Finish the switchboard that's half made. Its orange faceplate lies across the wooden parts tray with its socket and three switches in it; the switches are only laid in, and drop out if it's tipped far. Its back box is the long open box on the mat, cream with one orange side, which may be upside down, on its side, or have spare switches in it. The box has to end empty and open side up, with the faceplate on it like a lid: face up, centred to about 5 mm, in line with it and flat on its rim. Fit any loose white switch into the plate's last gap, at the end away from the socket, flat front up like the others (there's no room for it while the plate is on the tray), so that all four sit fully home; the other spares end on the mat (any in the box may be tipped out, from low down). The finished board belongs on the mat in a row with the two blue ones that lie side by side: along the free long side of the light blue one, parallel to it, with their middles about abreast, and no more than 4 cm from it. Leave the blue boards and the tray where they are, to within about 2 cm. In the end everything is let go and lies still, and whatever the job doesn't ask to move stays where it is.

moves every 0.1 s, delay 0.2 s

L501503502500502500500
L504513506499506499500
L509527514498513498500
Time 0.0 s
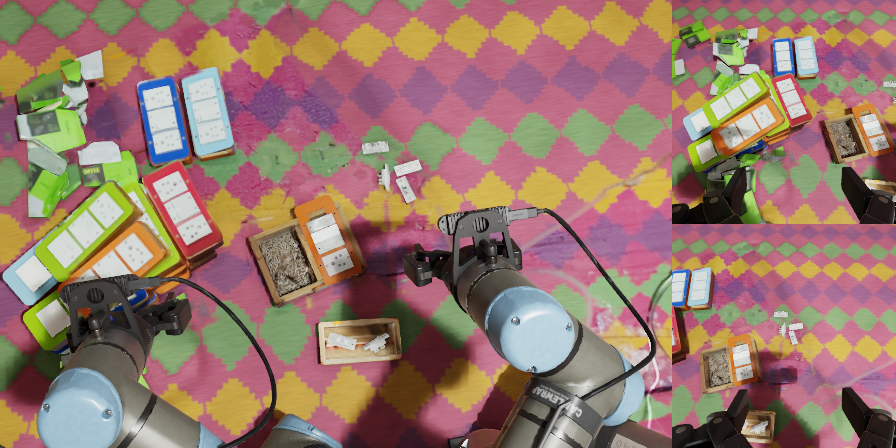C577 R542725292492587548599500516087 L432726271490588547599502517087

L516541520496520497500
L524554524496527497500
L533564524496532496500
L542574523497536495500
L551579519497538494500
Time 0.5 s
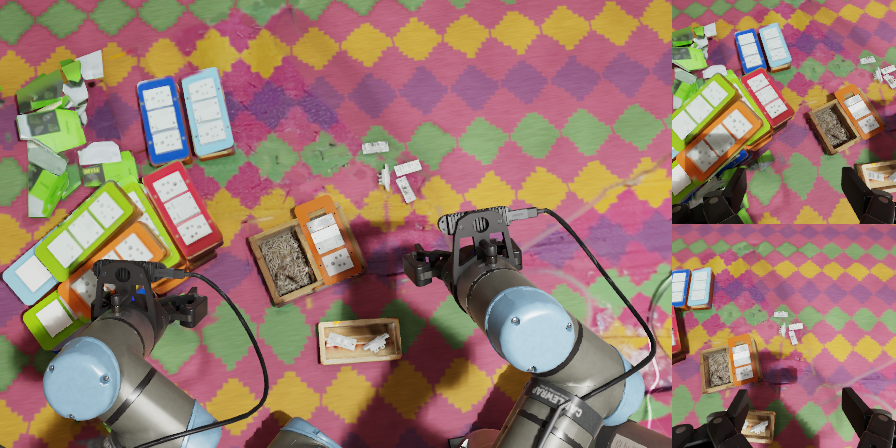C577 R542725292492587548599500516087 L440745279508590542599498485087

L560583513499540493500
L567582504500541492500
L573581494501542491500
L575576484502540491500
L575571475503538490500
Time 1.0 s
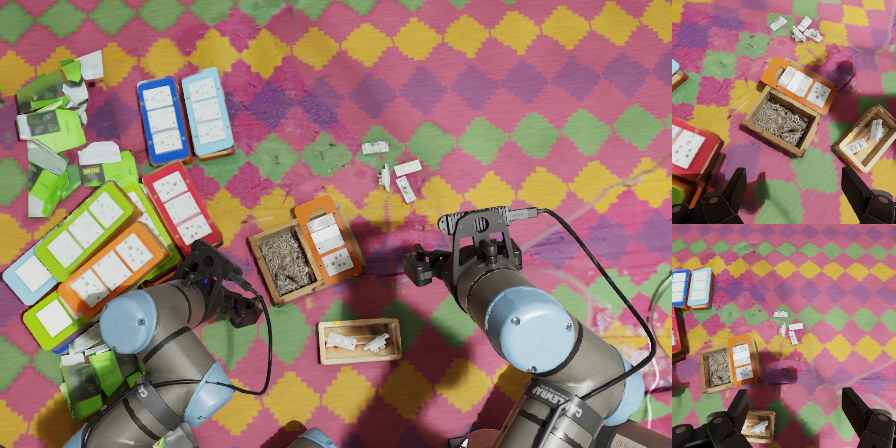C577 R542725292492587548599500516087 L467782283540588525570488430087

L570562469503534490500
L564554466503531490500
L556544465503526491500
L546534467503521491500
L534524473502515493500
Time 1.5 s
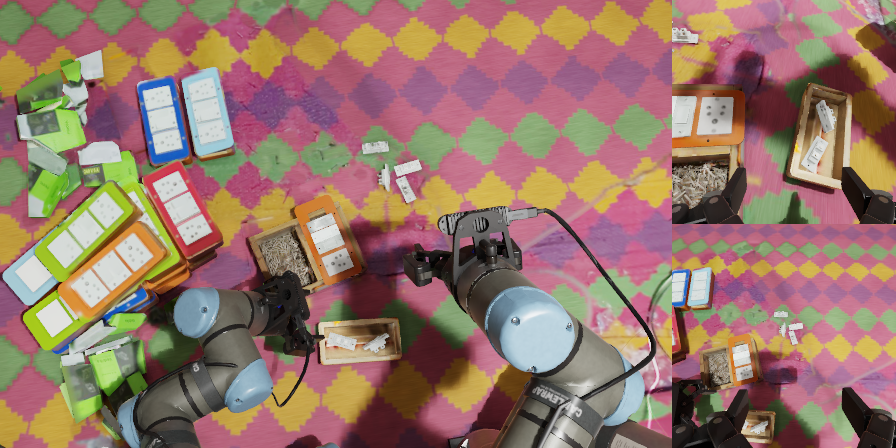C577 R542725292492587548599500516087 L498809269560580501523485404087

L520514483502510496500
L509506493501504499500
L502501499
hold
hold
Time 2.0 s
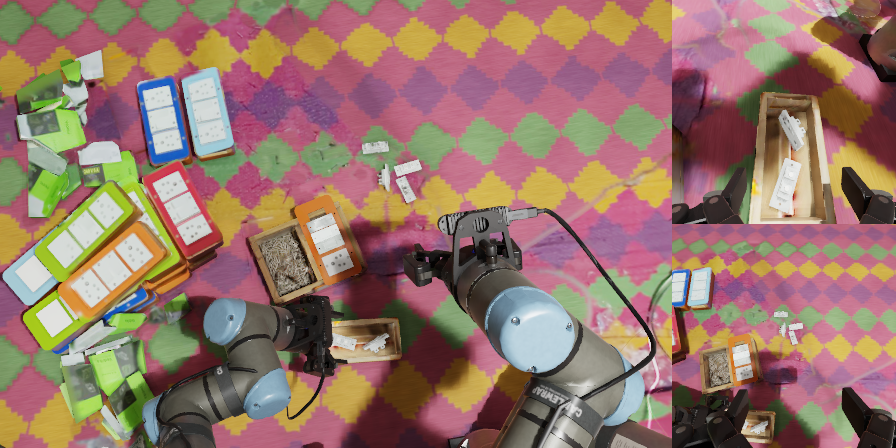C577 R542725292492587548599500516087 L507816262565576494508486401087

hold
L501501500
L501502500
L501503500
L500503500
L501503499
L501503499
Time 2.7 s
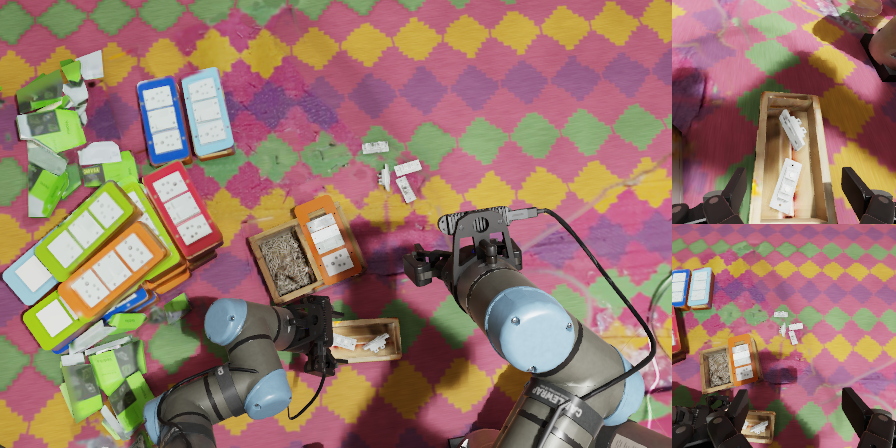C577 R542725292492587548599500516087 L507817262565576494508486401087

L501502500
L500502500
L500502500
L500502500
L500503500
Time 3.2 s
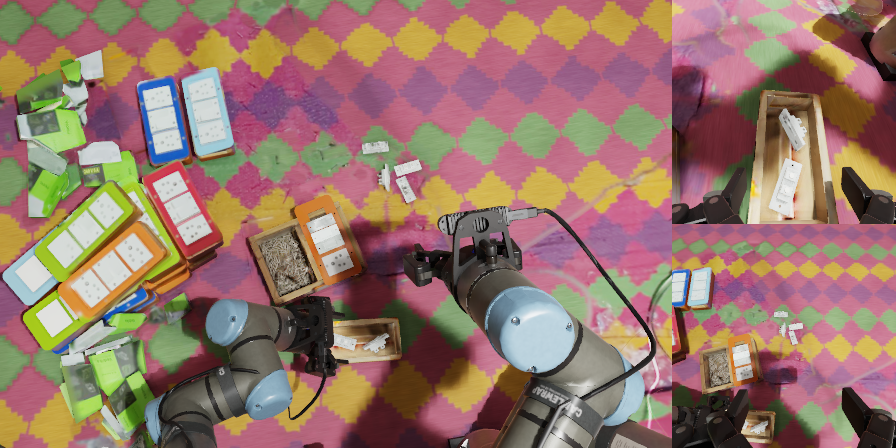C577 R542725292492587548599500516087 L507818262565576494508486401087

L501503500
L501503500
L501502500
L500503499
L500502499
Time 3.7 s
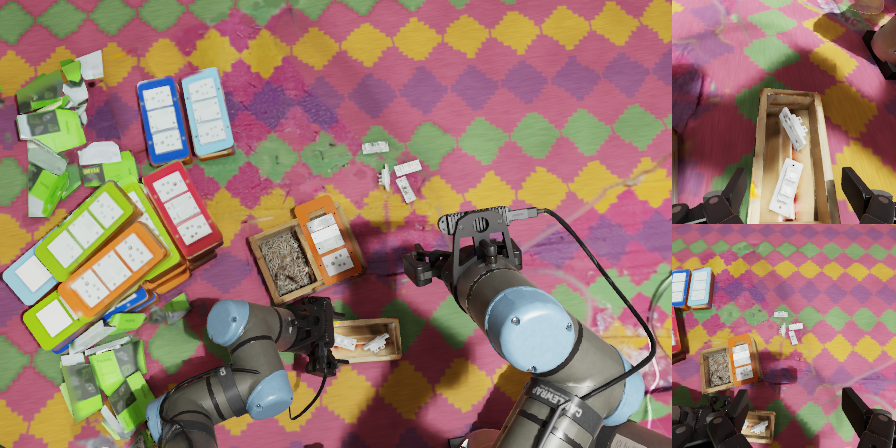C577 R542725292492587548599500516087 L507819262565576494508486401087

L500502500
L500502501
L500503501
L500503500
L500503499
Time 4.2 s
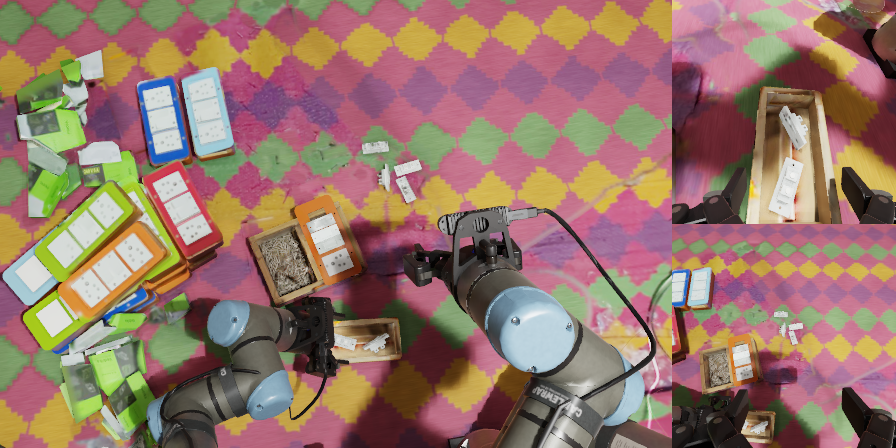C577 R542725292492587548599500516087 L507820262565576494508486401087

L500503500
L500503500
L500503500
hold
L500501499
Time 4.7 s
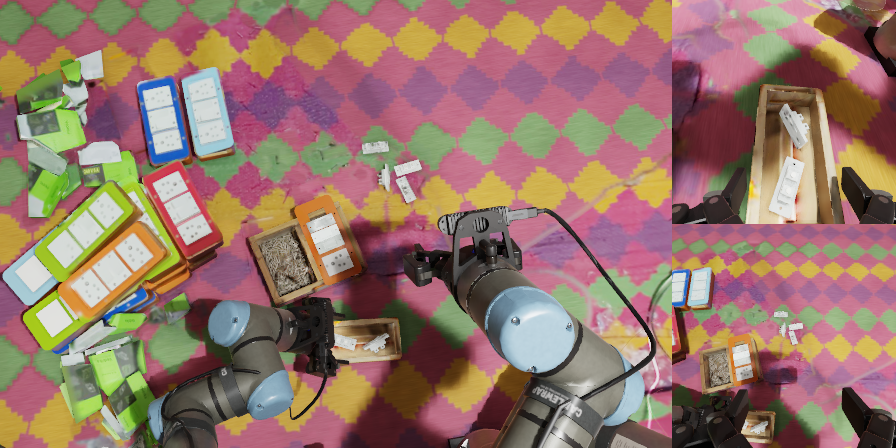C577 R542725292492587548599500516087 L508821262565576494508486401087

L500501499
L500502498
L500502499
L500502498
L499502499
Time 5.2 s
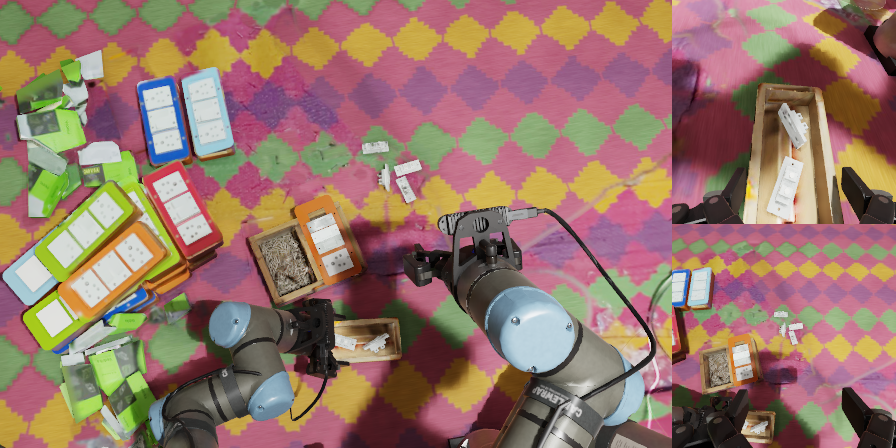C577 R542725292492587548599500516087 L508822261565576494508486401087

L499502499501500500500
L499502500502500500500
L500503500503500500500
L500503500503500500500
L500502500
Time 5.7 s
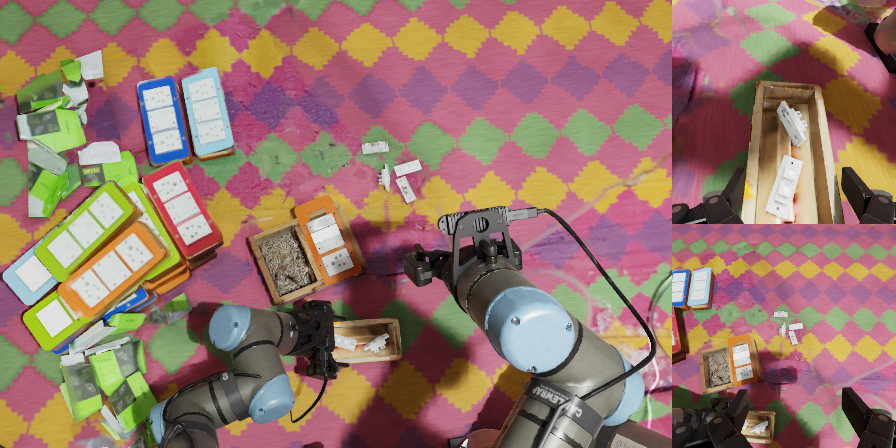C577 R542725292492587548599500516087 L508823261565576495507488401087

L499502500503500500500
L499502501504500500500
L499503501504500500500
L500503501503500500500
L500503501503500501500
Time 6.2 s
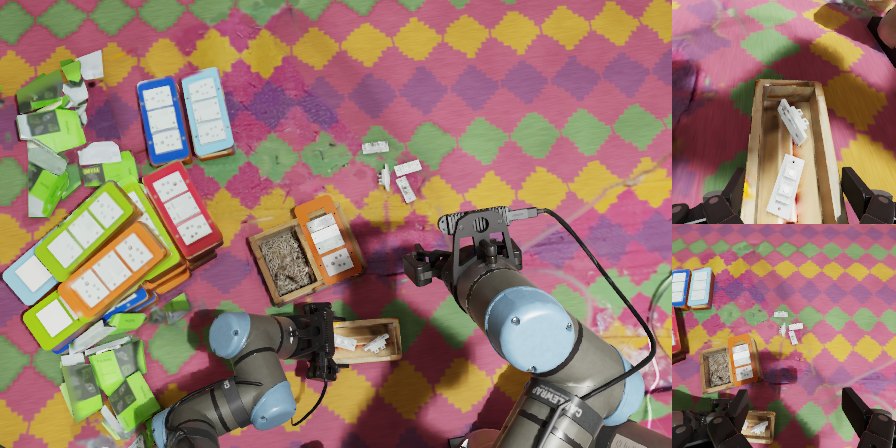C577 R542725292492587548599500516087 L508824261565576499507493401087

L500503501504499501500
L500502501504499500500
L500502500504500500500
L499502501503500500500
hold
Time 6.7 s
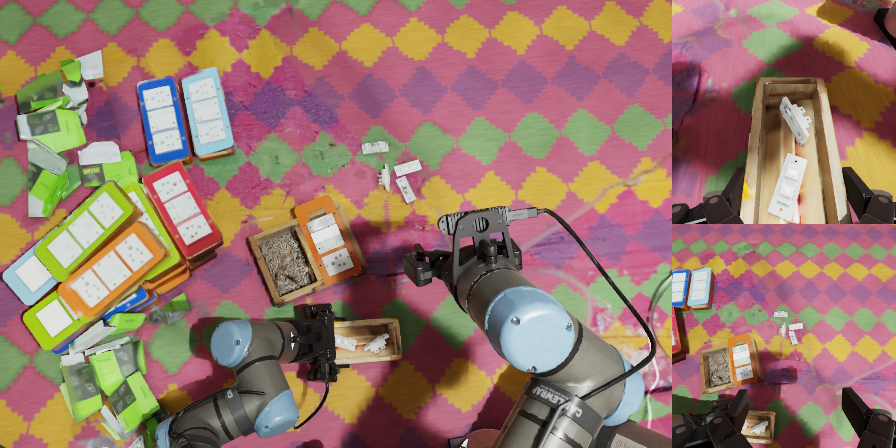C577 R542725292492587548599500516087 L508825261564576504508498400087

hold
hold
hold
L500500500500500500460
L500499500500500500460
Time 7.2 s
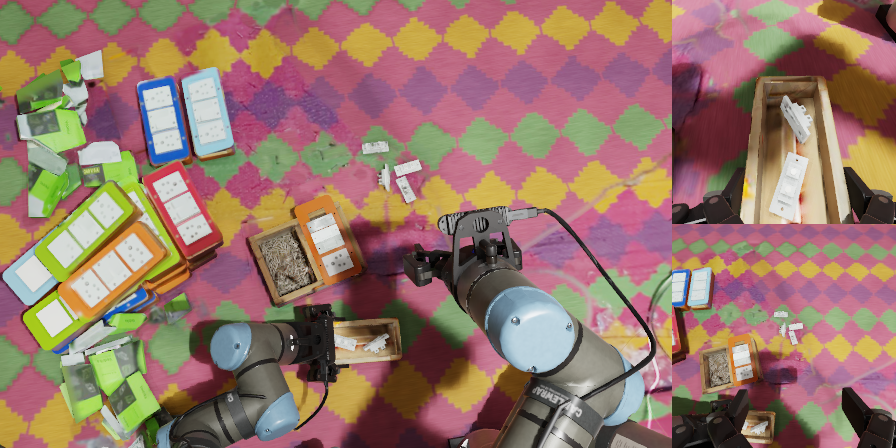C577 R542725292492587548599500516087 L508826261564577505508500400087

L500499500500500500460
L500499500500500500460
L500494501500500500460
L500488501
L496482500500500509490
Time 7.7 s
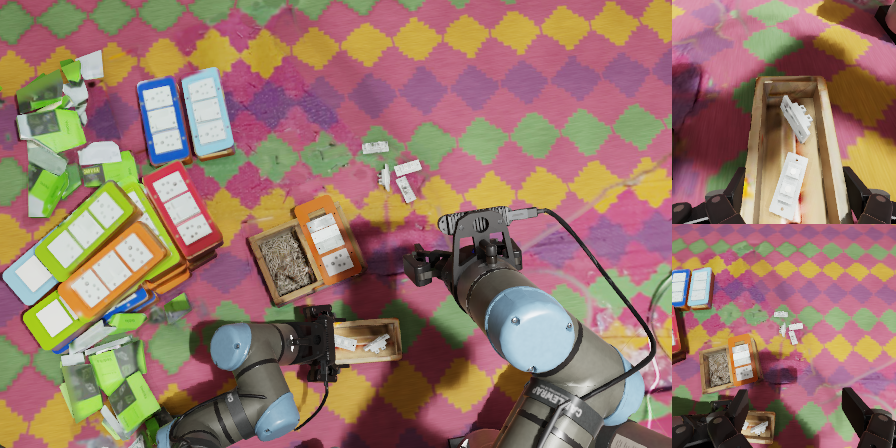C577 R542725292492587548599500516087 L508825261564576505508500400085

L494480498499500517490
L490479497498500523490
L488479497498499523490
L486480497498499523490
L486480497498499523490
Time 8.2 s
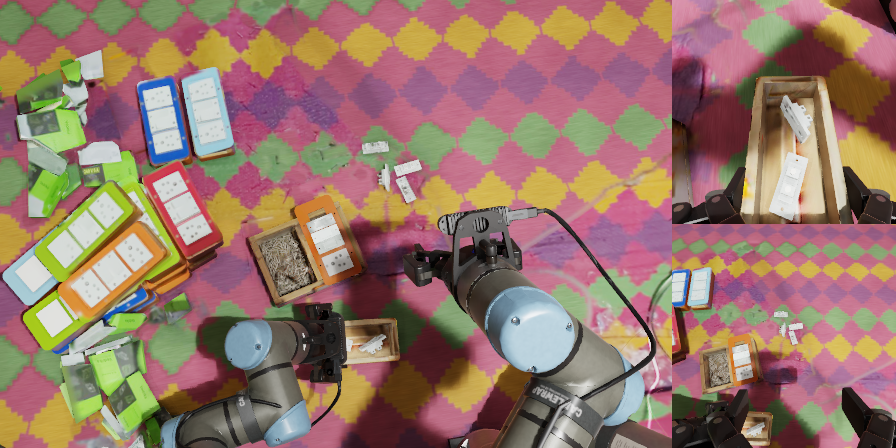C577 R542725292492587548599500516087 L504817260544590503508500400085

L485481496498499523490
L484481496498498523490
L483483496498498523490
L482484496497497523490
L482486495497497523490
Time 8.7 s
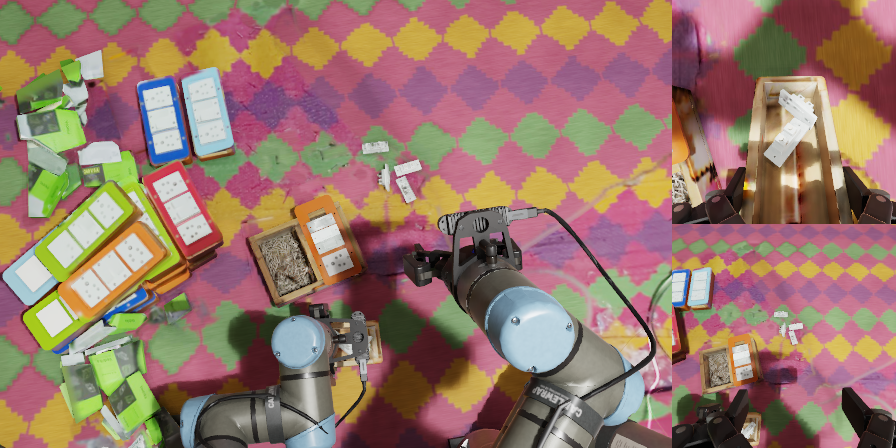C577 R542725292492587548599500516087 L497808259509600501511500401085

L482487495497497523490
L484489496497498522490
L485490496497498521490
L489493497498498515490
L488494497497498515490
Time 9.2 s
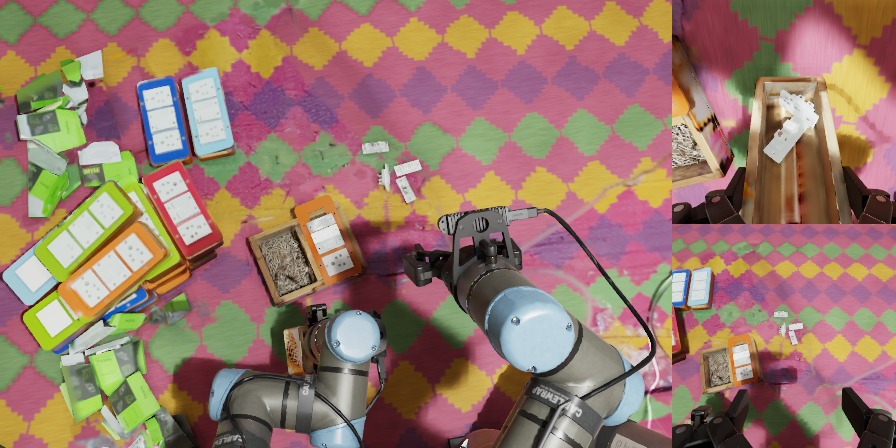C577 R542725292492587548599500516087 L489803257474597496515500401085

L487495497497497518490
L484494496496497522490
L485495496496497523490
L490497497497498514490
L491499498497498515490
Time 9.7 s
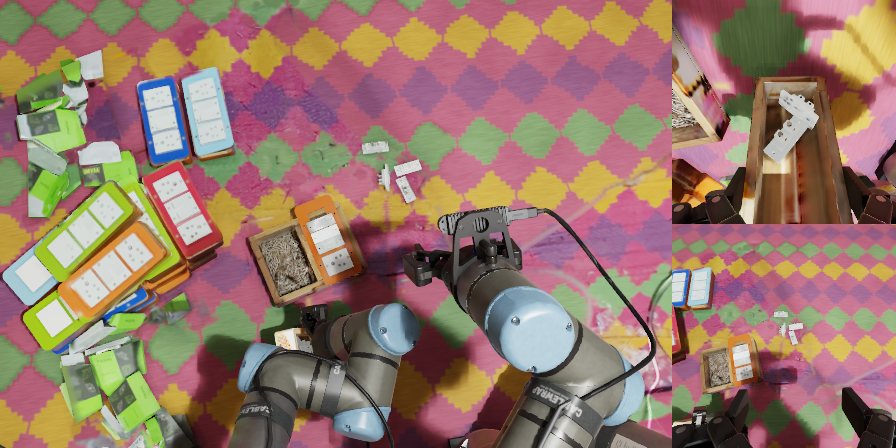C577 R542725292492587548599500516087 L483800255448585490519500402085

L490500497497498515490
L492500498497499515490
L493500498497499513490
L493500498496498514490
L492500498496498514490
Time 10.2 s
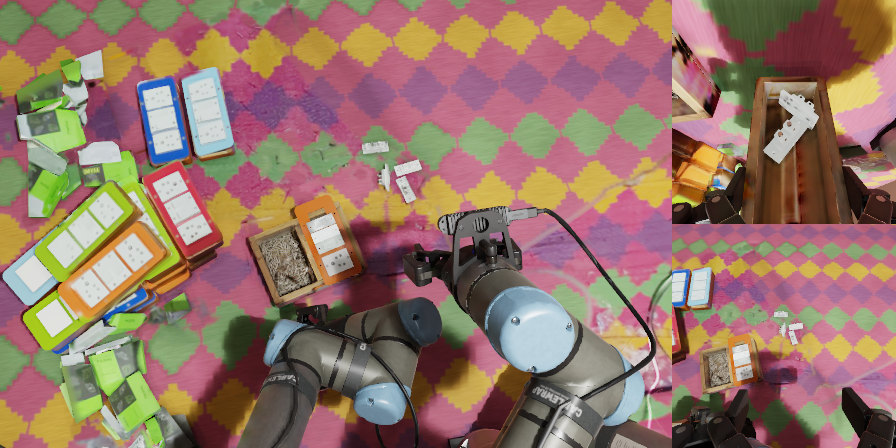C577 R542725292492587548599500516087 L479800254431571485522500402085

L493499499496498515490
L493499498496499516490
L494499499497499515490
L494500498497499514490
L495500499496498514490
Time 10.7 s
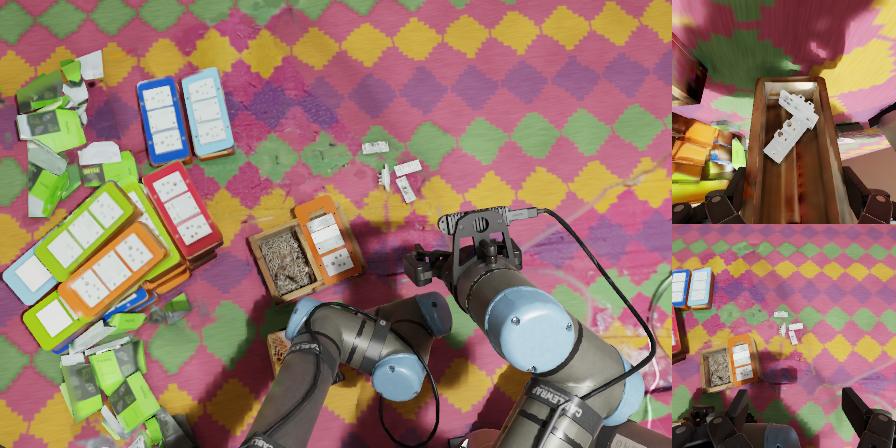C577 R542725292492587548599500516087 L476800253417551478525500403085

L496501499496499515490
L497501500496499513490
L498502500497500512490
L498502500497499511490
L498502499497500510490
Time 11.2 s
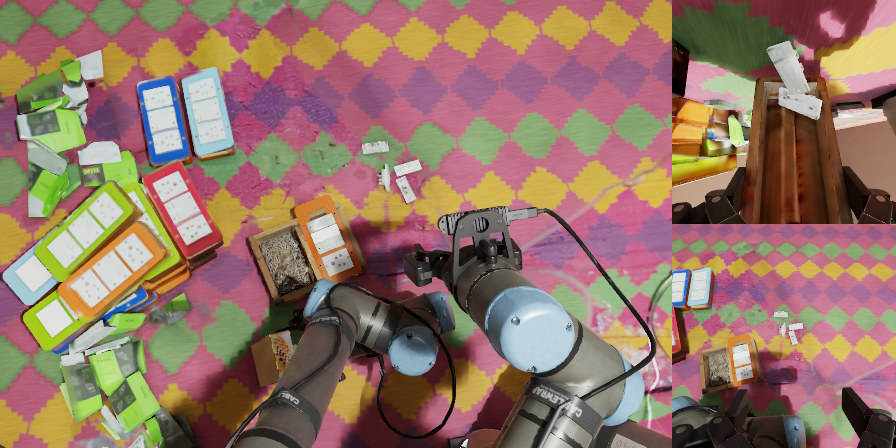C577 R542725292492587548599500516087 L474801253409531474527500404085

L499501500498500507490
L499501500498500506490
L500501500499500505490
L499502500498500506490
L500502500498500506490
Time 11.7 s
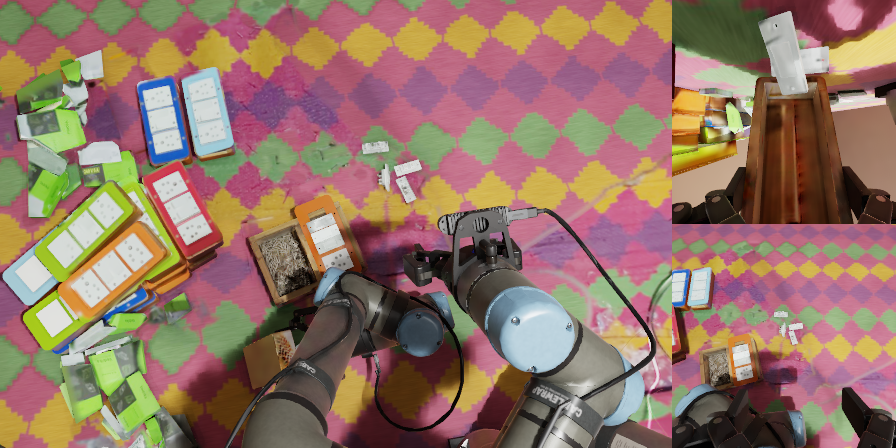C577 R542725292492587548599500516087 L473801252406519473528500404085

L500502500498500506490
L500502500498500506490
L499502500498500506490
L500502501498500505490
L500498500497500511490
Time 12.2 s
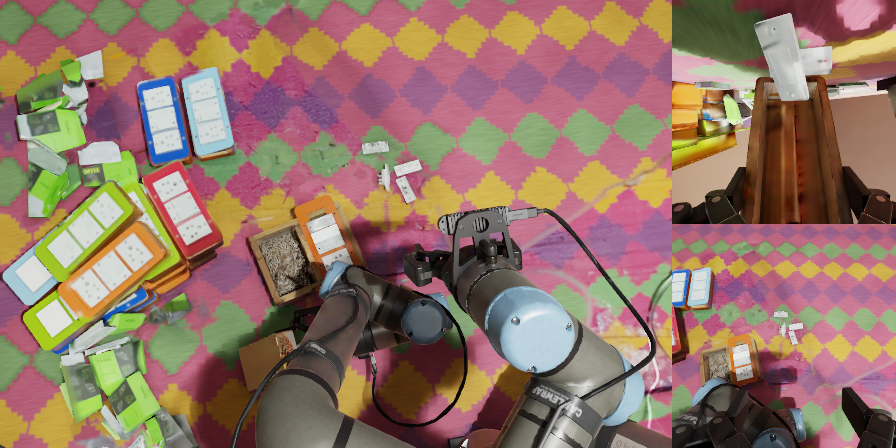C577 R542725292492587548599500516087 L473802252404510472528500404085

L500495500495500517490
L500496500496500514490
L500499501498500506490
hold
hold
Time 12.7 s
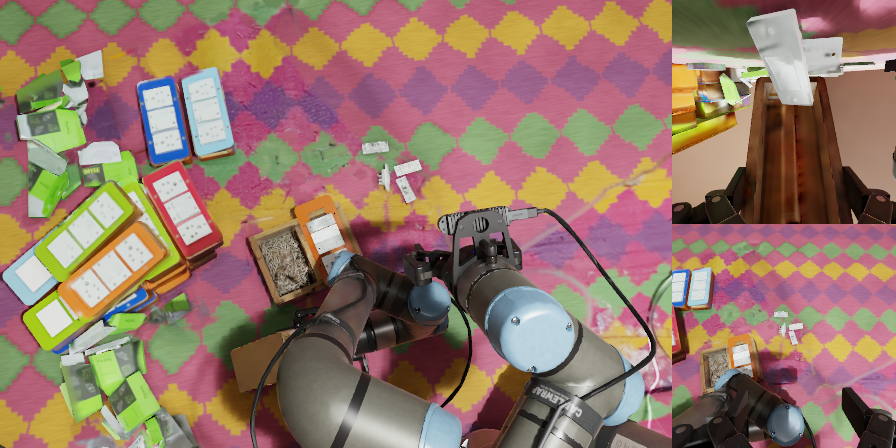C577 R542725292492587548599500516087 L473801252404493472528500404085

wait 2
L500477501500498498490
L500455502501497497490
L498451516503492491490
L497465531505489487490
L496482532505489488490
L498489522504492492490
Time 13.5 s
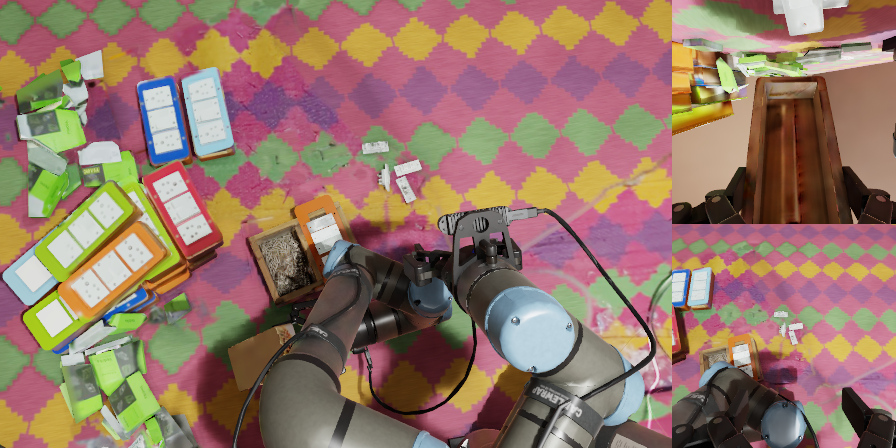C577 R542725292492587548599500516087 L473788258407502464536499407085

L498495514503495494490
L499495515504495493490
L499494515504495494490
L499496510502496496490
L499496510502496496490
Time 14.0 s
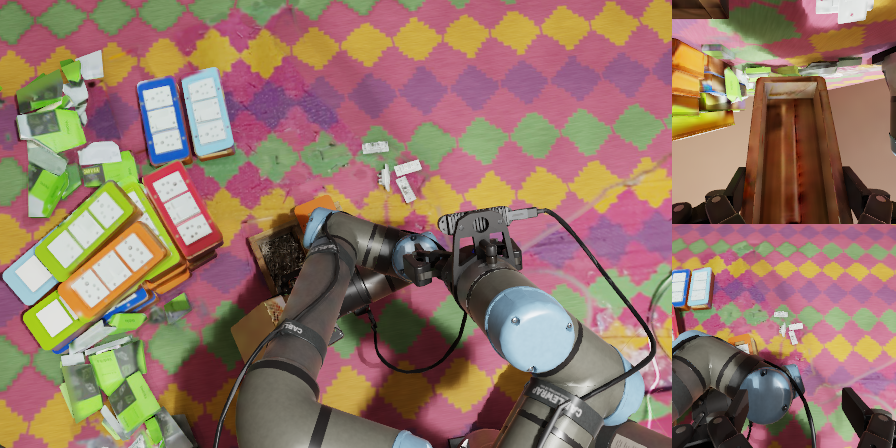C577 R542725292492587548599500516087 L472784266412515456545500411085

L499497511503495495490
L499495516505494493490
L498496516504494493490
L499496512503495494490
L499497512503495496490
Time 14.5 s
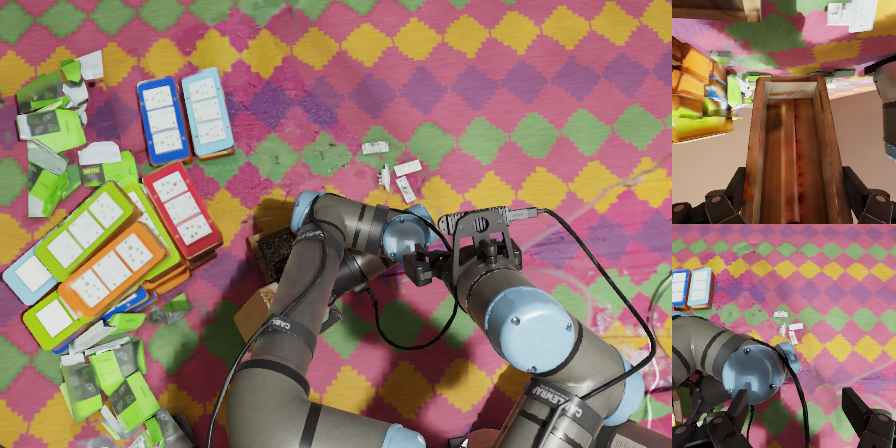C577 R542725292492587548599500516087 L471783272417524450552500414085

L499497513503496496490
L498497517503496496490
L498498516503496496490
L499498516503496496490
L499498516503496496490
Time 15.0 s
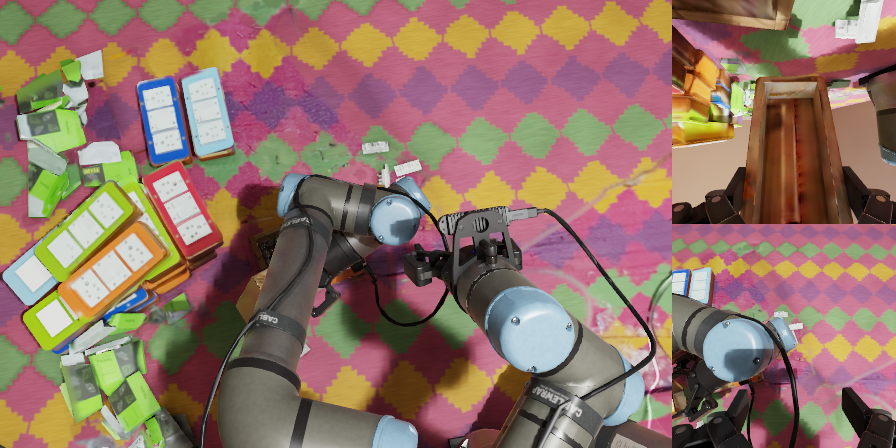C577 R542725292492587548599500516087 L470781278423532446558500418085

L499498515503496496490
L498499515503496496490
L499499515503496496490
L499500516503496496490
L499500516503496496490
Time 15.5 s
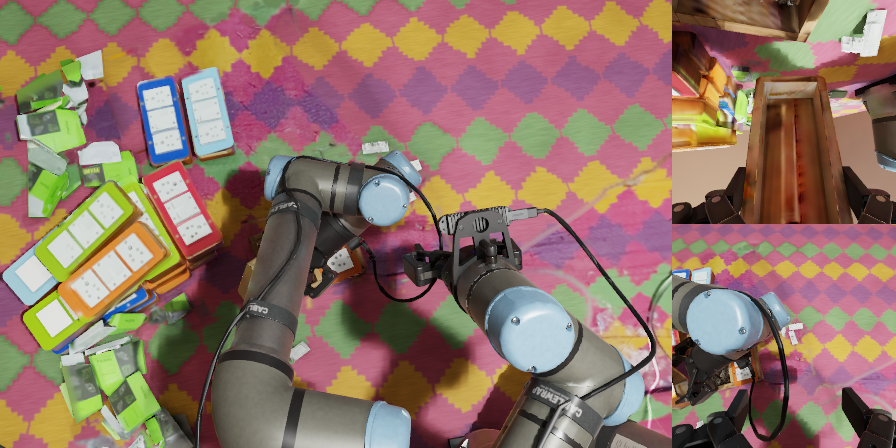C577 R542725292492587548599500516087 L470781285428539443562500422085

L498500516503496496490
L498499517503496496490
L499499516503497496490
L499500516504497496490
L499501516504496497490
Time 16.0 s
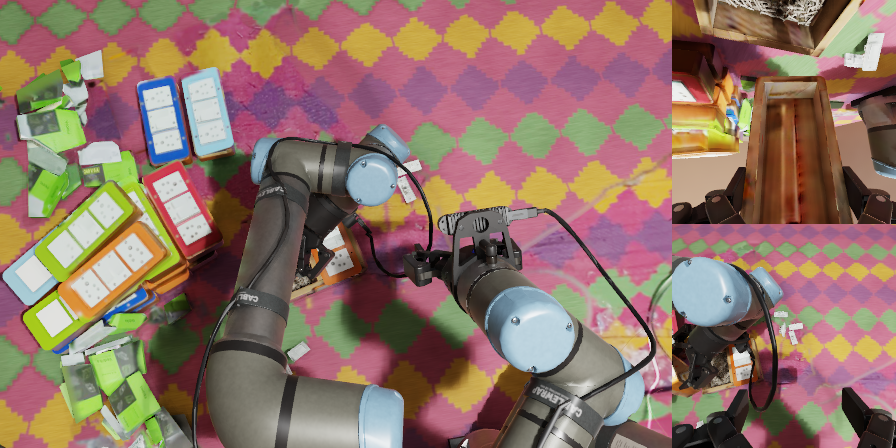C577 R542725292492587548599500516087 L469780293434546440567500426085

L498501516504496497490
L498501516503496497490
L498500516503496496490
L499501517503496496490
L499500516504496496490
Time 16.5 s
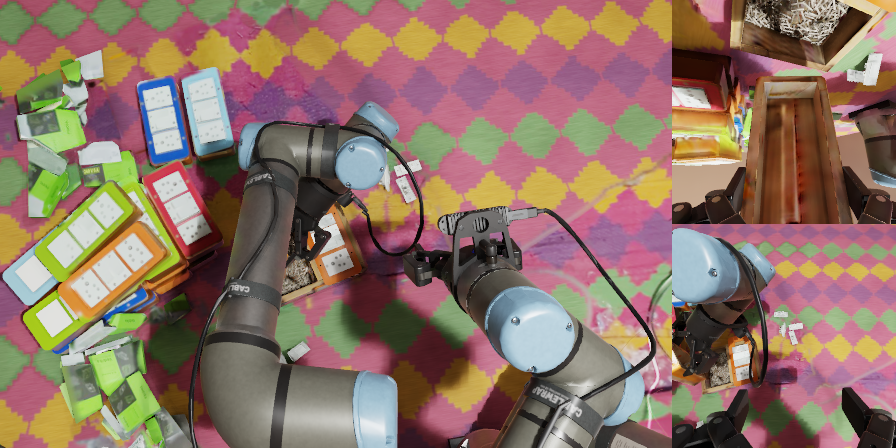C577 R542725292492587548599500516087 L469780300441553440571500430085

L499501515504497497490
L498500516504496497490
L499501517504496497490
L499501517504496496490
L499501516504496496490
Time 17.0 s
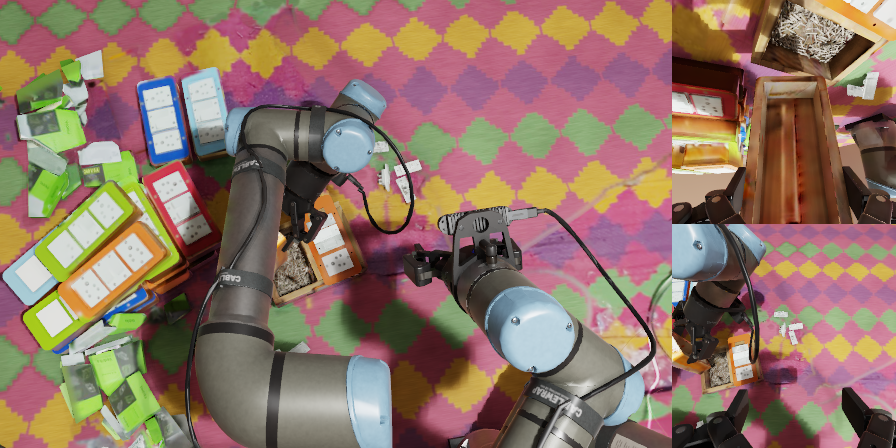C577 R542725292492587548599500516087 L468780307447560440575500434085

L498501516504496496490
L499501515504496497490
L499501515504497497490
L499501515504497497490
L498500517504496497490
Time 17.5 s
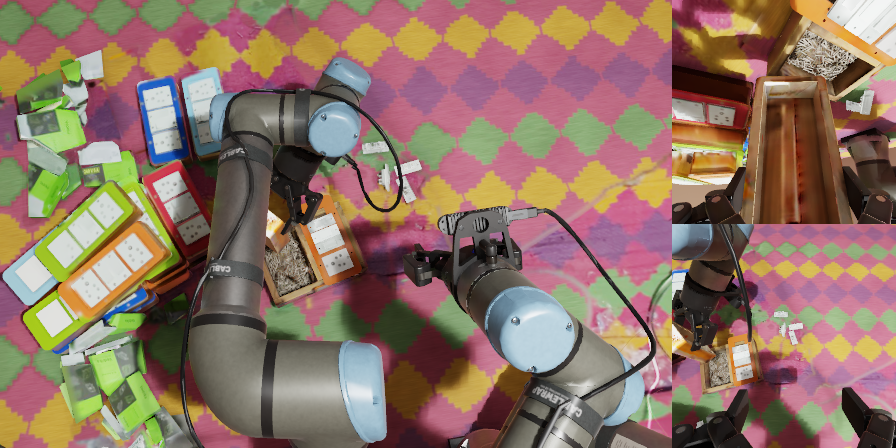C577 R542725292492587548599500516087 L468781314454566441579500439085

L499501517504496497490
L499501517504496497490
L499501516505496497490
L499500513504496497490
L499500513504496497490
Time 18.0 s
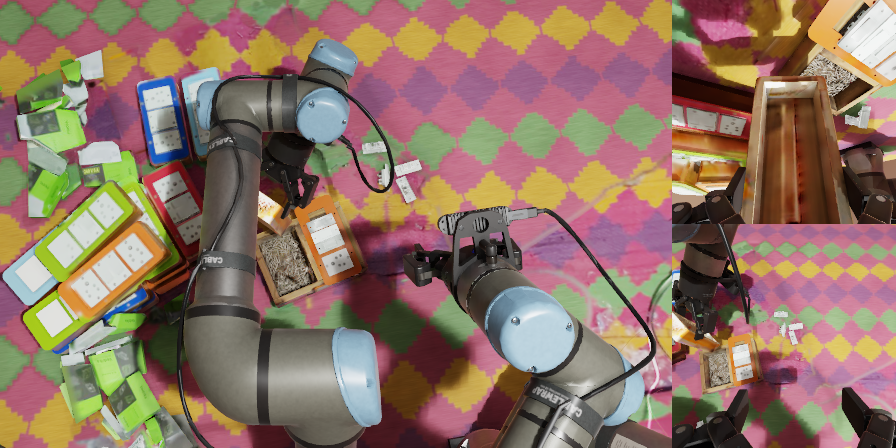C577 R542725292492587548599500516087 L467781321461572443583500444085

L499501514504496497490
L498501517505496497490
L499501517505496497490
L499501518505496497490
L499501517505496497490
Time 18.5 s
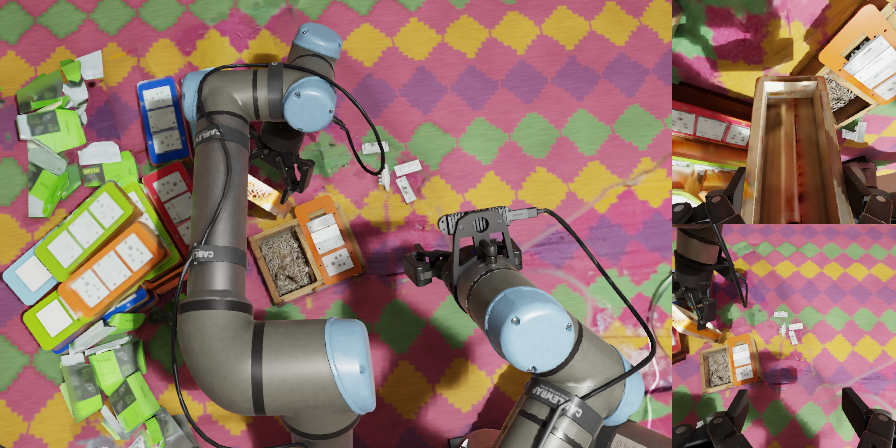C577 R542725292492587548599500516087 L466781328468578446586500449085

L499500512503497498490
L499500511504497498490
L499500513504497498490
L498501517506496498490
L499500517506496498490
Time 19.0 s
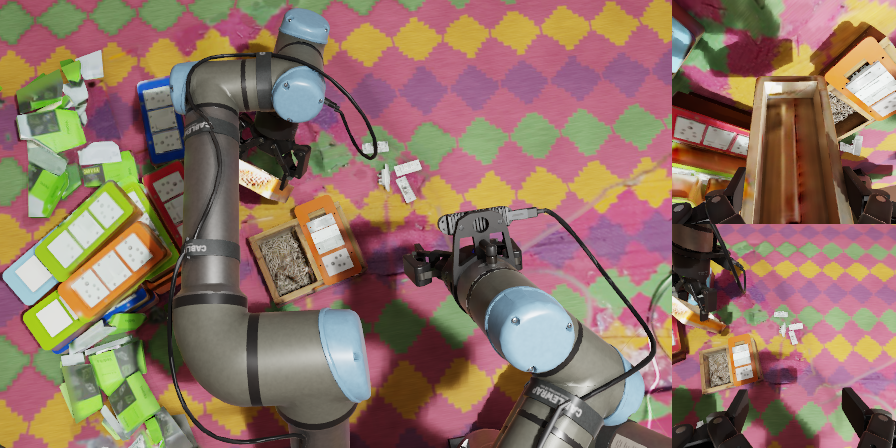C577 R542725292492587548599500516087 L466781334474582449589500454085

L499501517506495497490
L499501515505496497490
L498501516505496497490
L499501516506496498490
L498500518507495498490
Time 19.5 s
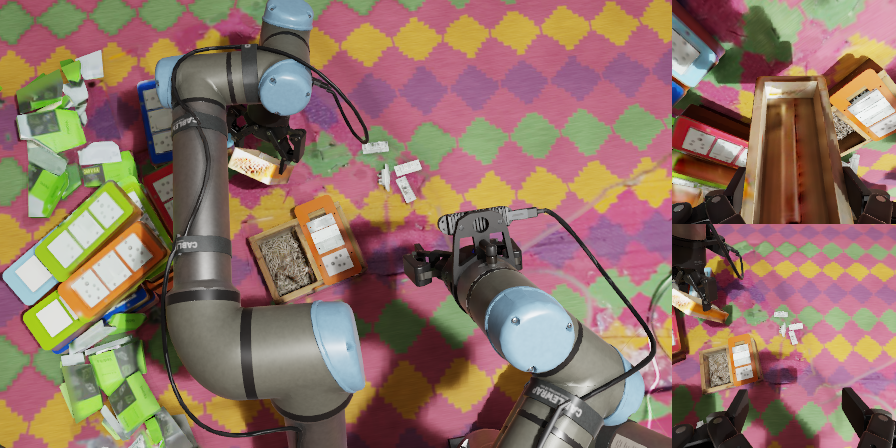C577 R542725292492587548599500516087 L465781341480587455591500459085

L499501517506495498490
L498501517506495497490
L499501513505496498490
L499501513505496498490
L499502514506496498490
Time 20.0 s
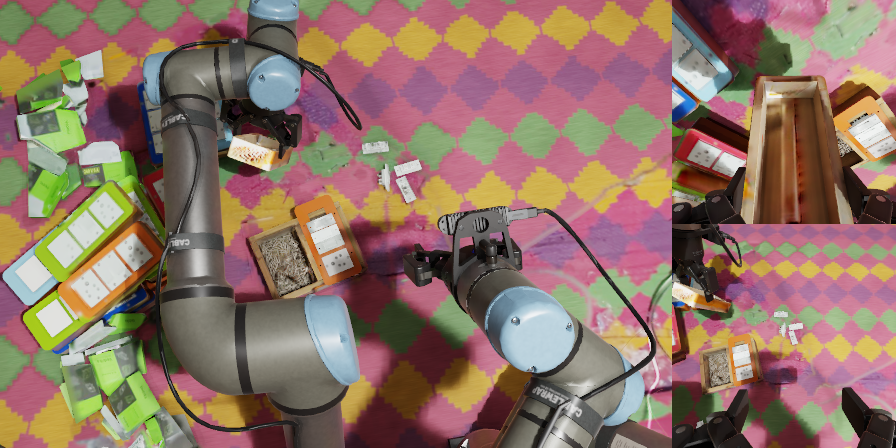C577 R542725292492587548599500516087 L464782349487592462594500466085

L499503517507495497490
L499504516507495498490
L499502515507495498490
L499504515507496498490
L498506515508496498490
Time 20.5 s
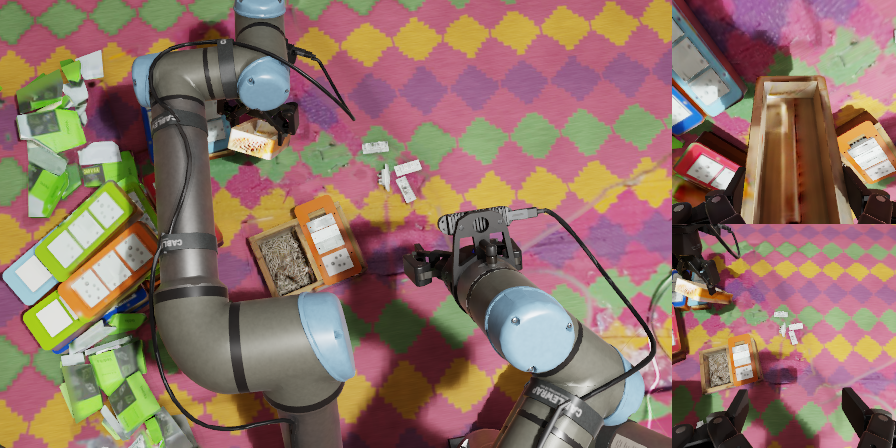C577 R542725292492587548599500516087 L464783355492595471596500473085

L499505515508495499490
L499506515508495499490
L499505514507495498490
L499507513507496498490
L499507513507495498490
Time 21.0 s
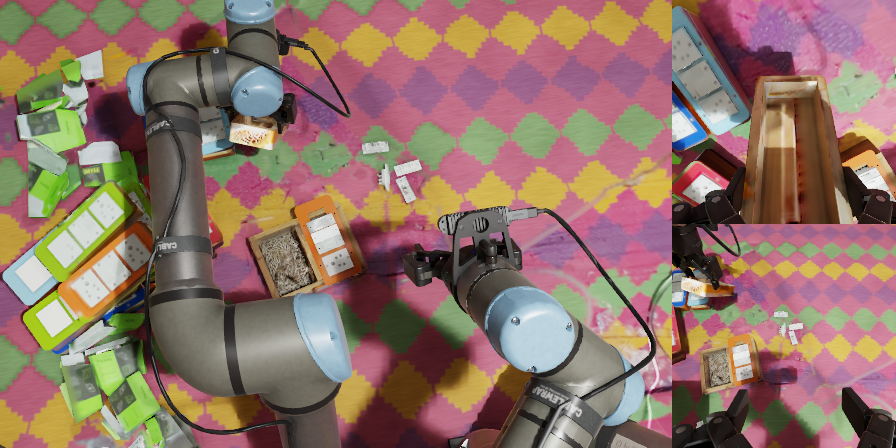C577 R542725292492587548599500516087 L464787362496598481598500480085

L499509513508495499490
L499508513508495499490
L499508512508496499490
L499509512508496499490
L499510511508495499490
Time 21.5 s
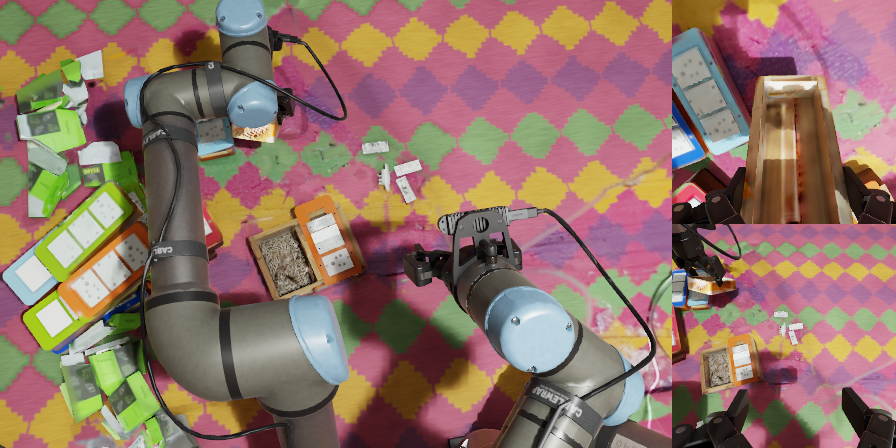C577 R542725292492587548599500516087 L463791368499600493599500487085

L499510511508495500490
L499510511508495499490
L499510511507496499490
L499511510508496499490
L499511510508496500490
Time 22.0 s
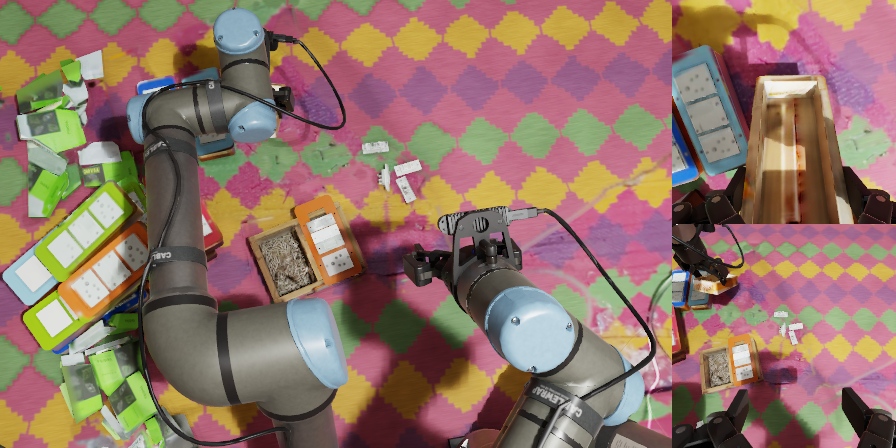C577 R542725292492587548599500516087 L462796373501600505600500494085

L499513509508495500490
L500511510508495500490
L500511508508496500490
L500511507508496500490
L499511507508496500490
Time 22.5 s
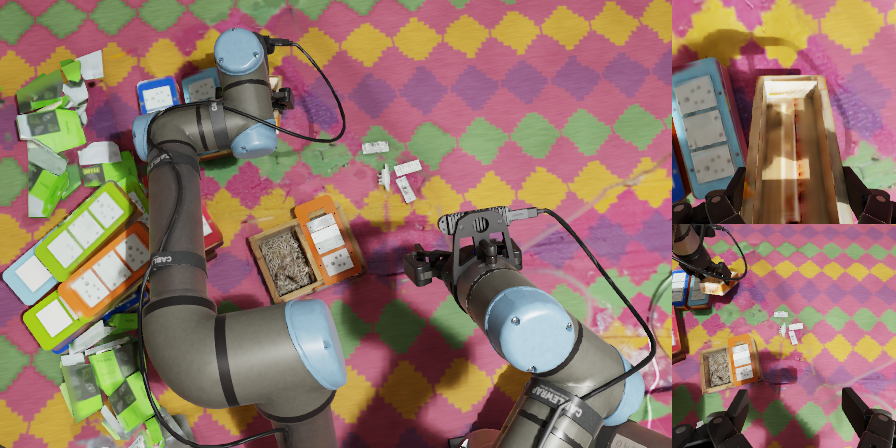C577 R542725292492587548599500516087 L462803378500599517600500501085

L499512508509495501490
L499512508509496501490
L500510506507497501490
L500510505507497500490
L501511504506497500490
